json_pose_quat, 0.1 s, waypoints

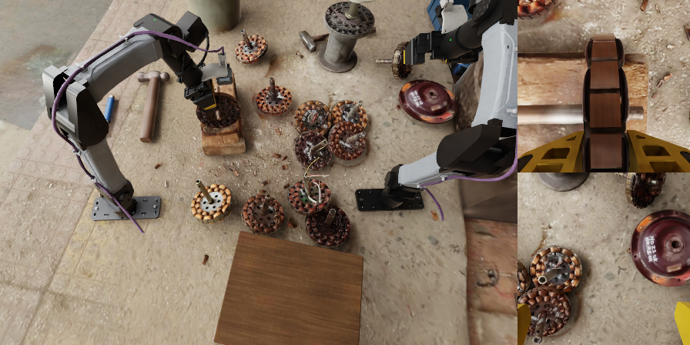R 273 -442 304, 48 0 -88, 1 -100 0, 93. L 254 124 183, -10 -42 -90, -98 -9 15, 23. Camera -283 12 844, 42 -2 -91, -4 -100 0
{"right": {"position": [0.273, -0.442, 0.304], "rotation": [0.001, -0.969, -0.003, -0.247], "gripper": 0.093}, "left": {"position": [0.254, 0.124, 0.183], "rotation": [0.197, 0.732, -0.644, 0.104], "gripper": 0.023}}

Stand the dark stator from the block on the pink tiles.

{"left": {"position": [0.254, 0.124, 0.243], "rotation": [0.213, 0.718, -0.644, 0.155], "gripper": 0.000}}
